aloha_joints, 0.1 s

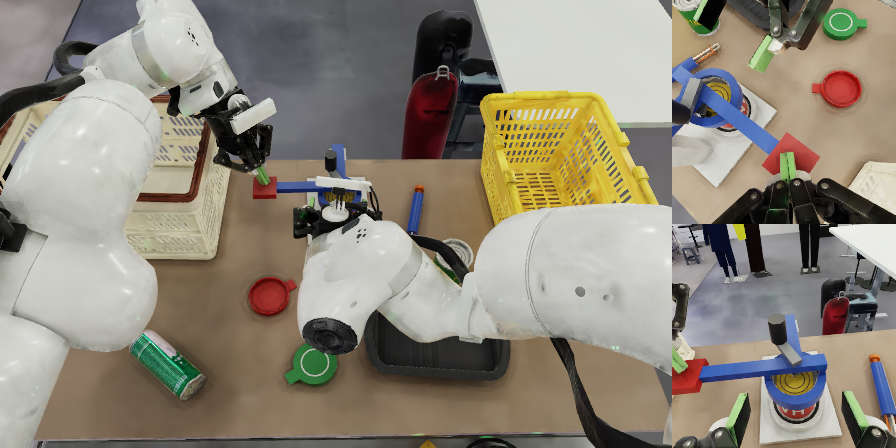R joints 50 8 -4 -129 -101 134 135, 527 -29 151, 91 -6 -42, -7 -100 0, 88. L joints -44 42 44 -74 -54 81 135, 588 111 150, -40 -42 -82, -72 69 0, 0. Camera -10 -4 864, 57 -2 -82, -2 -100 2
[-0.770, 0.725, 0.764, -1.288, -0.935, 1.409, 2.355, 0.00, 0.872, 0.146, -0.064, -2.248, -1.767, 2.341, 2.363, 1.00]

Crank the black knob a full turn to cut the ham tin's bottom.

[-0.774, 0.733, 0.763, -1.298, -0.936, 1.422, 2.364, 0.00, 0.843, 0.159, -0.070, -2.192, -1.736, 2.382, 2.297, 1.00]
